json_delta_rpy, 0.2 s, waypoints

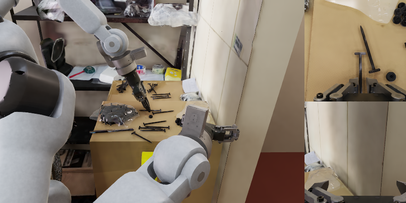R 425 -334 198, 93 28 -24, 28 -96 -1, 102. L 501 -1 58, 29 -31 -91, -72 -69 1, 13. Camera -141 -630 595, 63 60 -49, 69 -72 1

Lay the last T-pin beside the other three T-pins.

{"left": {"position": {"x": 1.4, "y": -0.3, "z": -1.4}, "rotation": {"roll": -0.1, "pitch": -0.1, "yaw": 0.0}, "grip": 0.00}}
